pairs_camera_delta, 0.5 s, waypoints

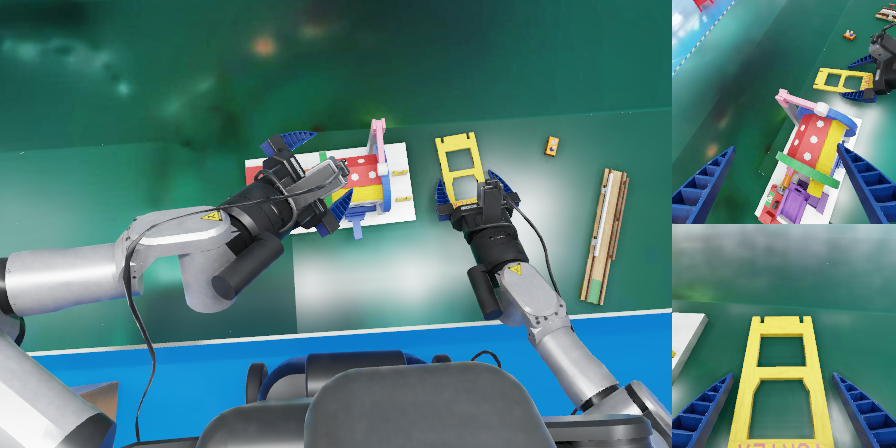R 274 -91 1085, -15 -77 63, 99 -17 2, 101. L -14 -91 817, 52 -47 71, 55 82 15, 102. Camera 1071, 0 -15 -99

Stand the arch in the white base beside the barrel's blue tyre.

R: position x=-2 y=-5 z=+2 rotation rx=-0.1 ry=-0.1 rz=+0.3 grip=-47 | L: position x=+0 y=+0 z=+0 grip=+1
